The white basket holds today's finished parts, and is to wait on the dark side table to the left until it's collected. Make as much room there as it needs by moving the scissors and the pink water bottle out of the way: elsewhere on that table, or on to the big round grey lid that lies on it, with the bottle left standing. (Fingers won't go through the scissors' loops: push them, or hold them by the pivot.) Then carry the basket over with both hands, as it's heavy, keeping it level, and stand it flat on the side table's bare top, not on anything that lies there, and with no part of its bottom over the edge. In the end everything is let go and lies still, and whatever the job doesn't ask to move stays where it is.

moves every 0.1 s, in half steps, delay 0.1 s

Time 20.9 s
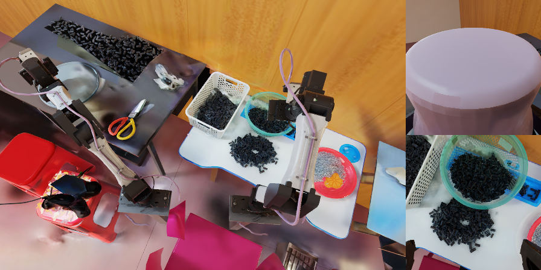C563 R574669358503589546600501492090 L321681425433520571573500568071

L500514498
L500514498
L500514498
L500512498
L500512498
L500512498
L504482502502500502519
L506450503509502507519
L506452503509502507517
L507452505509502507500
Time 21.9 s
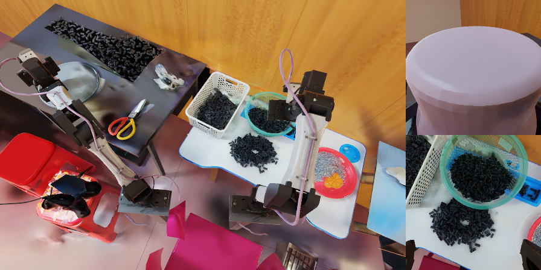C563 R574669358503589546600501492090 L321682425432520571572500569088

L526444483509502507500
L547438463509504507500
L552428459509504507500
L560384454516506515500
L542358474522506520500
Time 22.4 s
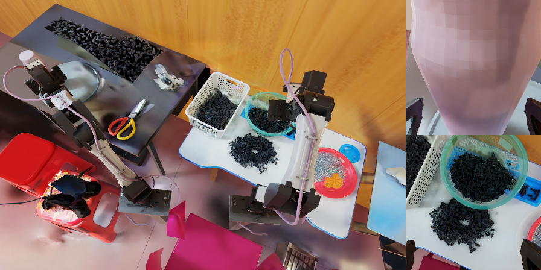C563 R574669358503589546600501492090 L326691419434529569572500569088

L551362465522506520500
L553376465520508518500
L572406459511516511500
L583412463509524507500
L582414474509528507500
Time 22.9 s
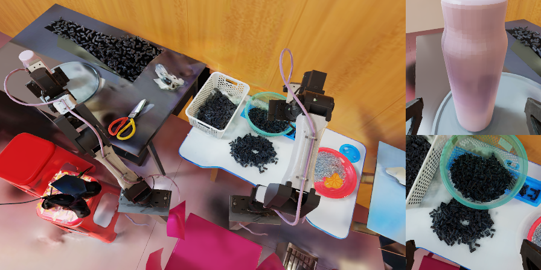C563 R574669358503589546600501492090 L335684411435527571574500568088

L588428479505534506495
L595446482498540502495
L581456488498536502500
L583462488496538500500
L589466485494540501500
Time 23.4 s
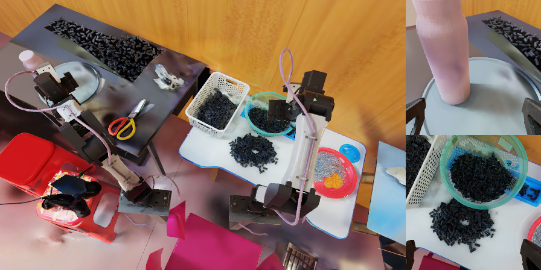C563 R574669358503589546600501492090 L349682406448532579584500555084

L579466486494536501500
L585464485494538501495
L591468485494542501495
L583470486494536501500
L589472485494540501500
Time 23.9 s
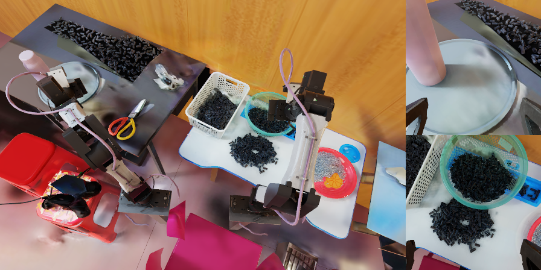C563 R574669358503589546600501492090 L362686403465542584592499538080

L595474484492542501500
L587472487494538503500
L593474485492540503494
L601478484492544503494
L591476487494540501500
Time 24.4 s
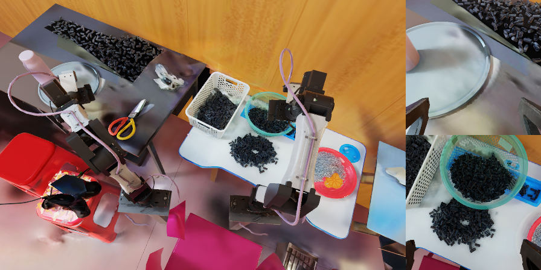C563 R574669358503589546600501492090 L374690400481551584598500522076

L597478484492542501500
L601480482492542501500
L589474483494538503500
L595474480494540503494
L598480478492542503494
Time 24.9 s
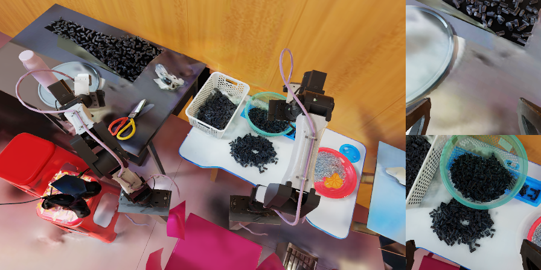C563 R574669358503589546600501492090 L388694397499561580600499502073

L589478481496538502500
L595478480496540502500
L598480476494542503500
L588478479496536502500
L594480476494540503494
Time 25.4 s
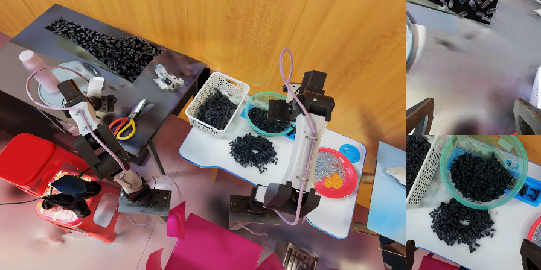C563 R574669358503589546600501492090 L402698394513569571598499482069

L596484474494540503494
L584480477496536502500
L582492478496534502500
L574502476496530504500
L570510477496528504500
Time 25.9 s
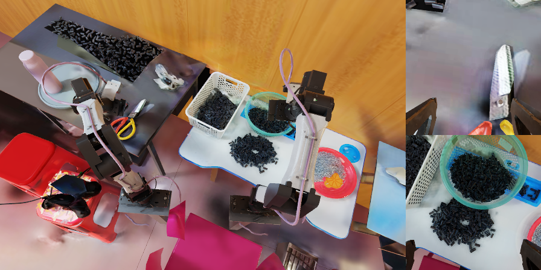C563 R574669358503589546600501492090 L416702391526575561593498463064

L553498483500522504500
L531494491504516504500
L518494496508510503500
L516498496508508501500
L512496501510506501500
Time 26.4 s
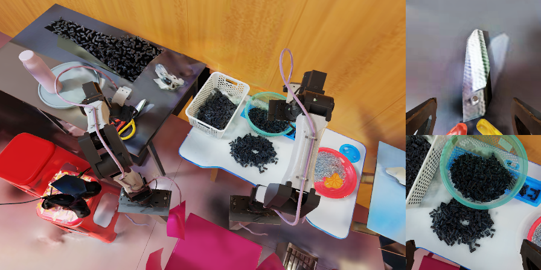C563 R574669358503589546600501492090 L423709387531579553589496454064

L509488507512506503500
L507486511512506503500
L507486511512506501500
L509488509510506501500
L511490507510504501500
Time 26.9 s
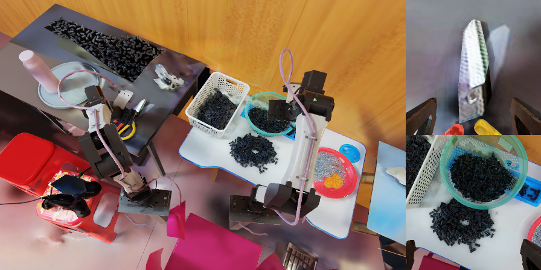C563 R574669358503589546600501492090 L424713387531579553589497454064

L511488509508504499500
L509482509508504499500
L507476511510504499500
L507474511510504499500
L507476509508504499500
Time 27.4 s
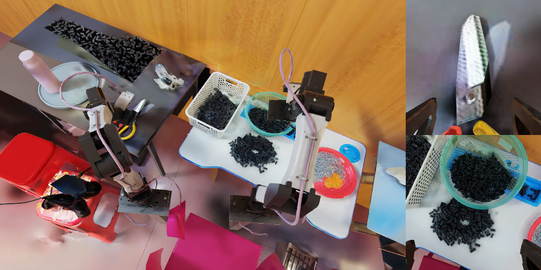C563 R574669358503589546600501492090 L424715387530579553588498453064

L509476509508504499500
L509476509508504499500
L509476509508504499500
L509476509508504499500
L509476509508504499500
L507476507508504499500
L505476508508504499500
L505476508508502499500
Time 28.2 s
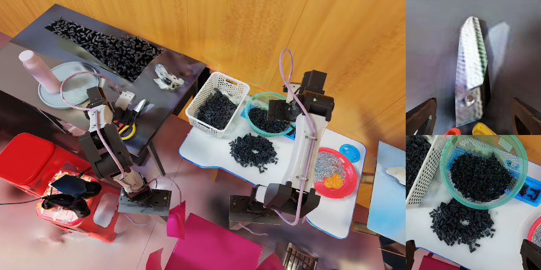C563 R574669358503589546600501492090 L425714387531579553588498453064

L505476508508502499500
L505476508508502497500
L503476508508502497500
L503476508508502499500
L503476508508502499500
L503476508508502499500
L503476508508502497500
L503476508508502499500
L503478508508502499500
L503478506508502499500
L503478506508502499500
L503478506508502499500
L503478506506502499500
L501480506506502499500
L501482506
L500486504
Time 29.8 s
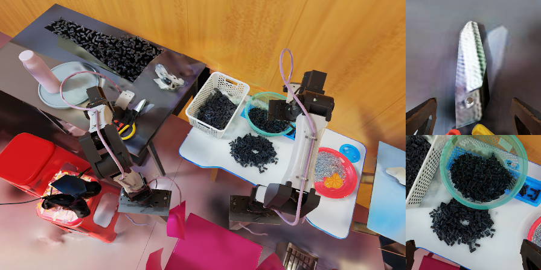C563 R574669358503589546600501492090 L425713387531578554588498452064

L502486504
L502486504
L500492504
L498498504
L498504504
L498510504504504500500
L500518502
L502526500
L502528496
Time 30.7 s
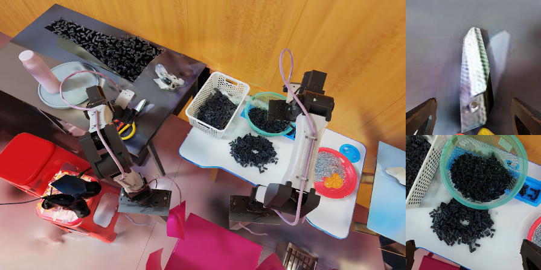C563 R574669358503589546600501492090 L424713389531577557587501451064

L503532494495502494500
L503532494495502494500
L501532494496502496500
L501534494
L501536494
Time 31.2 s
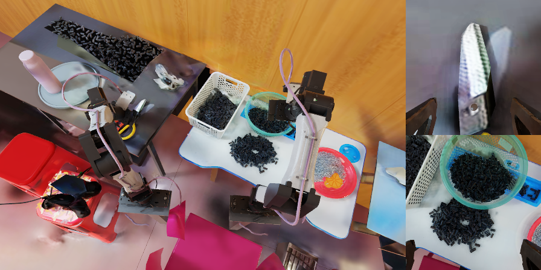C563 R574669358503589546600501492090 L425715389531577556587501450064

L501534494
L501536494
L501534494
L501534494
L501536494
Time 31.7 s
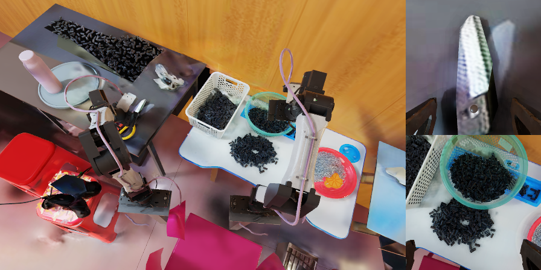C563 R574669358503589546600501492090 L425719389531577556587501450064

L501536494
L501534492
L501540490496500496500
L499544488494498497500
L499548486492498497500
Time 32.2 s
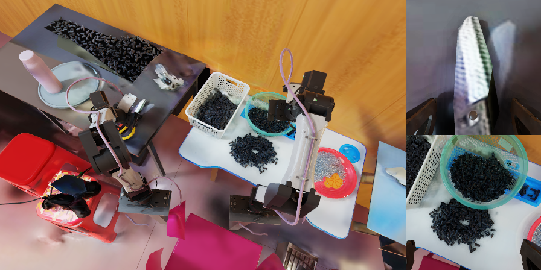C563 R574669358503589546600501492090 L425720390533574559586502449064

L500500500500500500500
L500500500500500500500
hold
hold
L498502498498500500460
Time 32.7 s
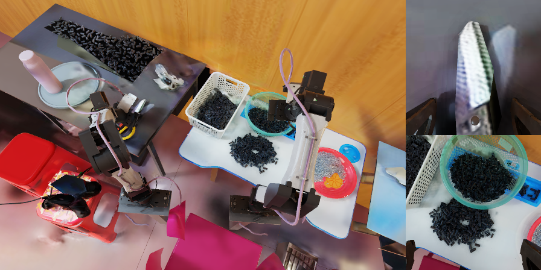C563 R574669358503589546600501492090 L425720391534573560586503448064

L498502498498500500460
L498502498498500500460
L497506494496498500463
L497506494496498500463
L497506494496498500463
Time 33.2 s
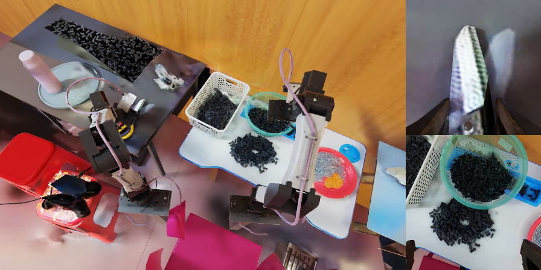C563 R574669358503589546600501492090 L425719391534572560585503448037

L498472498496500498490
L498436502495500494490
L483402512498494496490
L468378519502488498490
L448412521500476498490
L432452523496468496490
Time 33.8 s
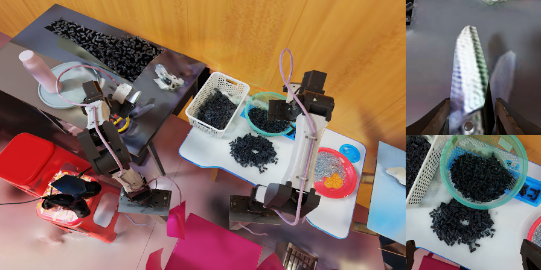C563 R574669358503589546600501492090 L422705395533572562587503450037

L430490523493464495490
L421508530491462495490
L414512541495460494490
L410504547500460498490
L405496552504458502490
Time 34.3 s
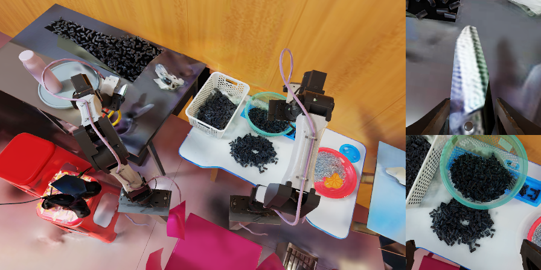C563 R574669358503589546600501492090 L410703399523573564595499468037

L401492554504458504490
L403492552504460504490
L399492552504458504490
L399496550504456504490
L402496548504458504490
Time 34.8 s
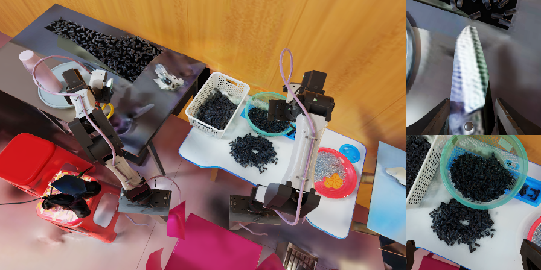C563 R574669358503589546600501492090 L394704408508574567599499489037

L400496548504458504490
L396494549504456504490
L398494548506456503490
L396494547506456503490
L396496545504456504490
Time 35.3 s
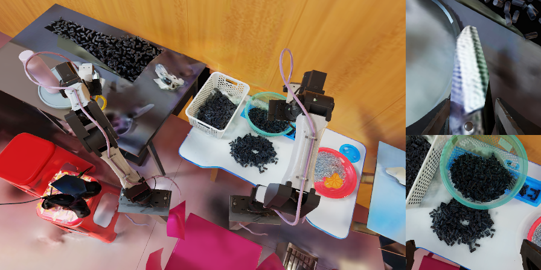C563 R574669358503589546600501492090 L379705416492574567599500511037

L400496542504456504490
L400498540504456502490
L399502536502454500490
L403504534502456500490
L406522530498458500490
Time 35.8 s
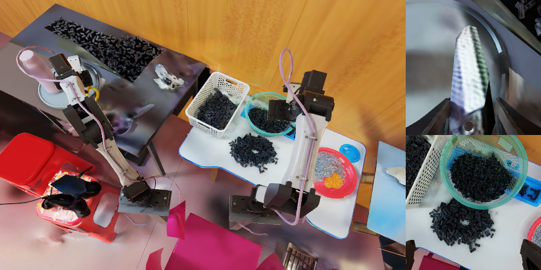C563 R574669358503589546600501492090 L362704426477572566594500533037

L416536527496462498490
L426544524496466498490
L441542514496472498490
L458540504496480496490
L466534503498484498490
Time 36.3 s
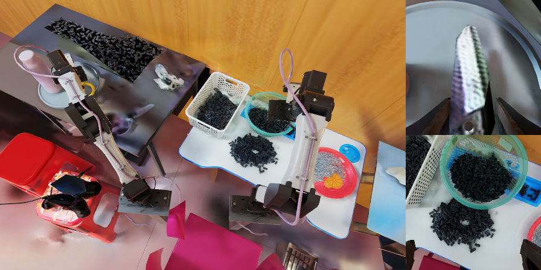C563 R574669358503589546600501492090 L351710432467573560588500548037

L470530505498488500490
L472530505498490502490
L474528505498490502490
L476524502500492502490
L476520504500492502490
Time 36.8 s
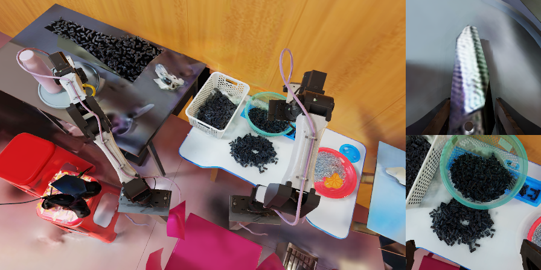C563 R574669358503589546600501492090 L349715433467575558587500550037

L475518507500492502490
L475518507500492502490
L478518502500492502490
L482516498500492502490
L481516496500492502490
